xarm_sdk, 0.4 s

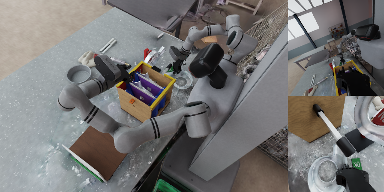R 300 -277 40, 15 22 -96, 82 -58 0, 4. L 331 164 455, -4 -91 -42, -92 19 -34, 25. Camera -27 595 1090, 31 -46 -83, -83 -56 0
right.set_servo_cartesian([299.8, -276.6, 40.3, -179.7, -15.3, 54.7])
right.set_gripper_position(58)
left.set_servo_cartesian([330.7, 163.8, 455.1, -140.8, -57.2, -136.4])
left.set_gripper_position(333)

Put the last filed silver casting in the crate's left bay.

right.set_servo_cartesian([284.3, -335.6, 116.3, -172.3, -15.4, 57.9])
right.set_gripper_position(0)
left.set_servo_cartesian([330.9, 164.0, 455.1, -140.8, -57.2, -136.3])
